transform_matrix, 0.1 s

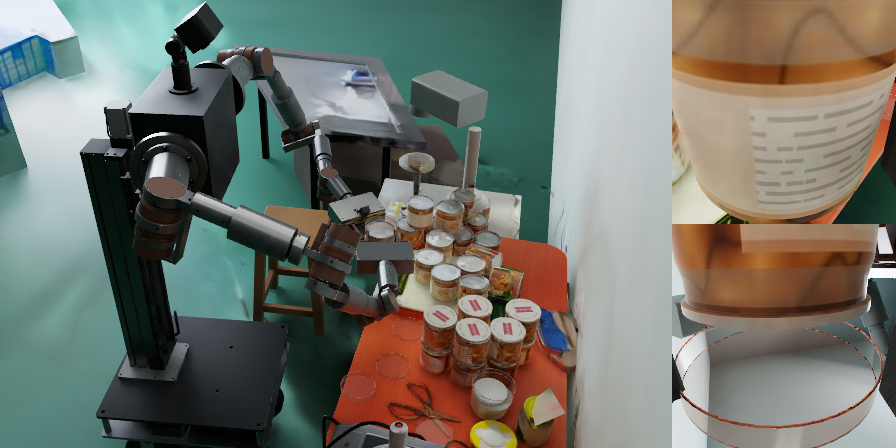R 460 -41 253, -12 99 -6, -99 -12 1, 68. L 435 43 198, 54 -82 -17, -84 -55 0, 71. Camera 493 -1562 1330, -8 82 -56, 99 10 0
right matrix: -0.005 -0.993 -0.118 0.460 -0.056 -0.118 0.991 -0.041 -0.998 0.011 -0.056 0.253; gripper: 0.068
left matrix: 0.094 -0.837 0.539 0.435 -0.145 -0.547 -0.824 0.043 0.985 0.000 -0.173 0.198; gripper: 0.071

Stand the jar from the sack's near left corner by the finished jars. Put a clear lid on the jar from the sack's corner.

right matrix: -0.012 -0.993 -0.120 0.460 -0.052 -0.119 0.992 -0.040 -0.999 0.018 -0.050 0.250; gripper: 0.067
left matrix: 0.094 -0.837 0.539 0.435 -0.145 -0.547 -0.824 0.043 0.985 0.000 -0.172 0.198; gripper: 0.058
